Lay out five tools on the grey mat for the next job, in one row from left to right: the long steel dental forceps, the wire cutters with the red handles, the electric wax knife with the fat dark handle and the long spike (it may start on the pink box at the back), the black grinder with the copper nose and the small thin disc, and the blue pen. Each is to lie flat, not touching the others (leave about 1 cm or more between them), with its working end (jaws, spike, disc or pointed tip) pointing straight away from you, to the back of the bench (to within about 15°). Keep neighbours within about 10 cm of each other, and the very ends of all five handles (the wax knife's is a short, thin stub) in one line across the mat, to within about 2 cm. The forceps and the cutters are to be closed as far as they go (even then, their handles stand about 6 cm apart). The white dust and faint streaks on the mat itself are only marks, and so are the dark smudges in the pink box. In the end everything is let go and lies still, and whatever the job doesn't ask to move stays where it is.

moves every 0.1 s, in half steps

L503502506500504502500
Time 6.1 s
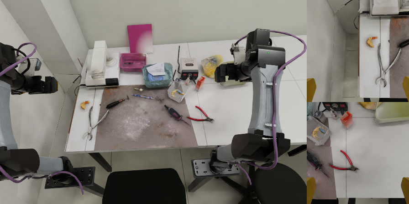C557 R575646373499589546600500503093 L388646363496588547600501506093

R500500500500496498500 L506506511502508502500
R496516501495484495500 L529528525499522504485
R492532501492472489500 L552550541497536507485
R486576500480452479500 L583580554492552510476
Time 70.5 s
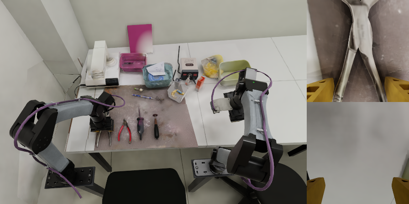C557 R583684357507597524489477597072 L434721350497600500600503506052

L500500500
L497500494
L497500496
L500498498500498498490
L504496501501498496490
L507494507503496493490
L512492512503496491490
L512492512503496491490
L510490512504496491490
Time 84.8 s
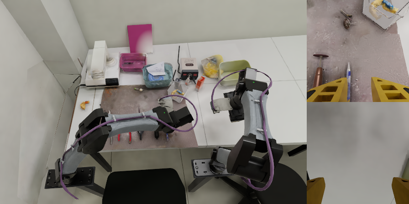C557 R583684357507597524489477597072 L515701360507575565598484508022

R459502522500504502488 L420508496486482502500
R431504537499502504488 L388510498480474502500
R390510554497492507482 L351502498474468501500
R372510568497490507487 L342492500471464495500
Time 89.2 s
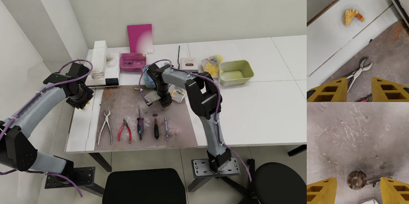C557 R508717388499600502453498588045 L418682369491594532559480578022

R504518497
R503516495495498497500
R504510497
R504508497
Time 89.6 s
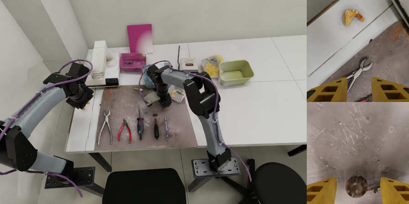C557 R508719388500600501453499588045 L418682369491594532559480578022

R503504495
R503502495
R503502495
R503502495
R503502495498498498495
R503502495498498498495
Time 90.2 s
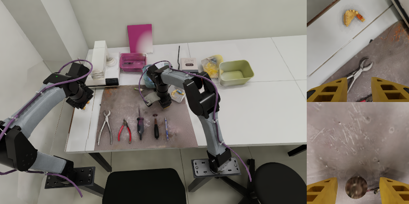C557 R508720389500600501453499588042 L418682369490594532559480578022

R503502495498498498494
R503502495498498498494
R504500497498498500494
R504500497498498500494
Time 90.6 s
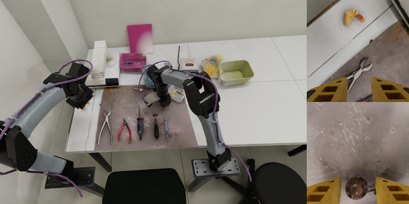C557 R508720388500600500453499588033 L418682369490594532559480578022

R504500497498500500494
R504500497500500498494
R504500497500500498494
R504500497500500498494
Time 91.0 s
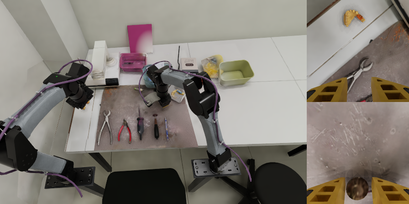C557 R508720388500600500452500588024 L418682369490594532559480578022

R504500497500500498494
R504500497500500500494
R504500497500500500494
R504500497500500498495
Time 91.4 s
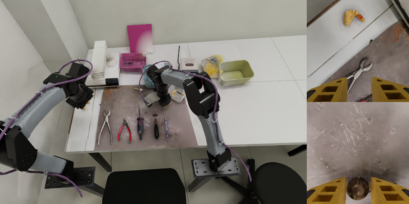C557 R508720388500600500452500588022 L418682369490594532559480578022

R504500497500500498507
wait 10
R502494500500500500500
R502486498502500502500
R502472498505502503500
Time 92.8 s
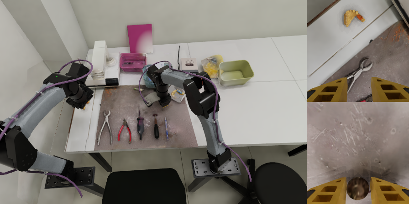C557 R508720388500600500452500588022 L418682369490594532559480578022

R502456500509502506500
R500452500507526505500
R495452507507548505500
R479458528505590505500
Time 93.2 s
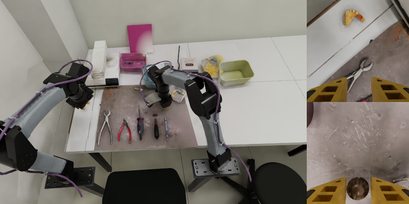C557 R510718386501600498458502591022 L418682369490594532559480578022

R462460547505620507500
R445466569510634508500
R445490567506636509500
R456506549501604508500
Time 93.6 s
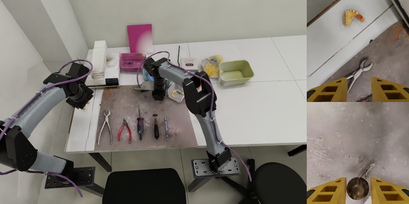C557 R503713395499600502519498598022 L418682369490594532559480578022

R464506539501572508500
R474502527503542506500
R480504522503526506500
R483514517503516504500
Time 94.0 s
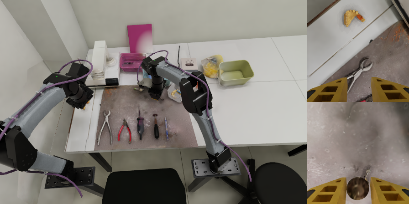C557 R501714396500600501539499592022 L418682369490594532559480578022

R483522517500510502500
R481526520500508502500
R481526520502506502500
R483520519503506504500
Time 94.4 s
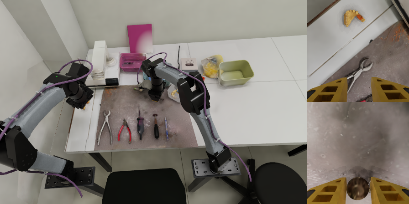C557 R502718396502600498541501591022 L418682369490594532559480578022

R481512520505506505500
R482508522505506505500
R482504522507506507500
R482502522507506507500
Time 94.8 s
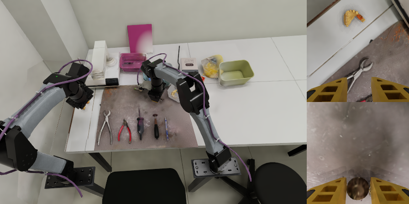C557 R502719396502600497541502591022 L418682369490594532559480578022

R482502522507506507500
R482502522507506507500
R482502522507506507500
R482500522507504507515
R483500519507502505516
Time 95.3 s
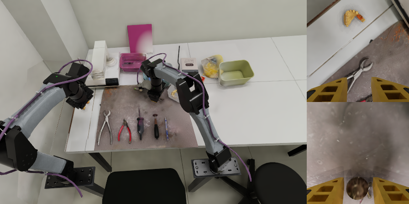C557 R501720397502600498543501591033 L418682369490594532559480578022

R488500512505502505509
R491500508
R496500503
hold
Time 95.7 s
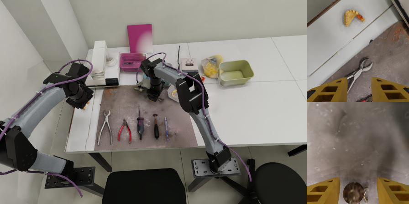C557 R500719399500600500543500590037 L418682369490594532559480578022

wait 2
R500494498
R500488498500498502500
R500464498505498505500
R500442498509498506500
R500418498514498510500
R500396498517498513500
R500398500517498513500
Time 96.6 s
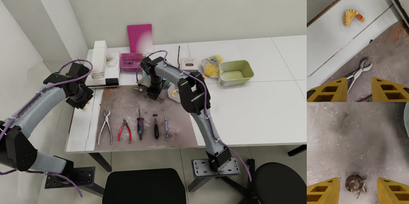C557 R499714399497600504543498590037 L418682369490594532559480578022

R500416500514498510500
R503446495509498504500
R505464493
R505468493
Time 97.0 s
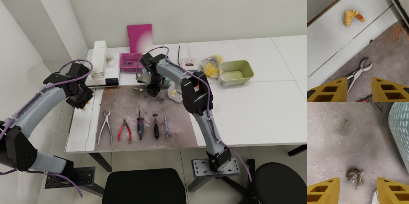C557 R498709400495600507543496590037 L418682369490594532559480578022

R507468493
R507468493
R507468493
R505468495
R504474497
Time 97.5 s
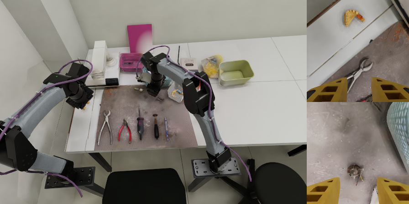C557 R499706399493599509543495590037 L418682369490594532559480578022

R504488497
R506500497
R506508497
R504506497
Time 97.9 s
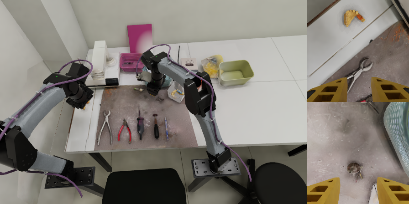C557 R499704399493599510543494590037 L418682369490594532559480578022

R504506497
R504506497
R502506498
R502506498
R502504500
R500504500
R500504500
R506500499500502500500
R512496500
R542472495500508502507
R570444492505514505507
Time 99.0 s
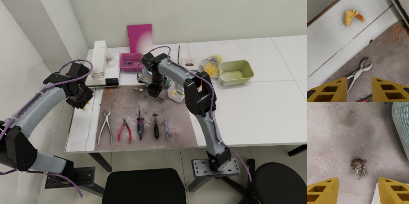C557 R501706396495600506543496590042 L418682369490594532559480578022

R606412479509522506512
R632388478514528510508
R642394464516530509511
R639412451516530507508
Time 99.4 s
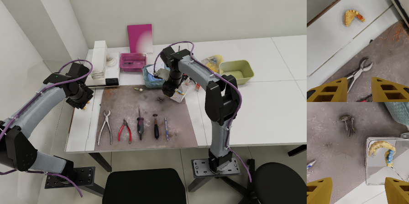C557 R522690390493599512555493583057 L418682369490594532559480578022

R628440434511528504500
R618454430511528504500
R591470441509522504500
R569478455507518503500
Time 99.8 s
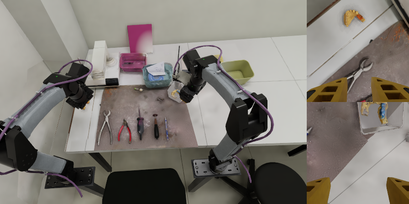C557 R540683377494598517566491575059 L418682369490594532559480578022

R539488479507512503500
R521496494504508501500
R513498502502506502500
R510494508504504501500
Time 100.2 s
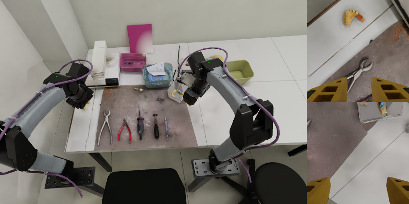C557 R543683374494598517567491573059 L418682369490594532559480578022

R508494509505504503500
R508494509505504503500
R508492509504504501500
R505494507504504501500
R503494506
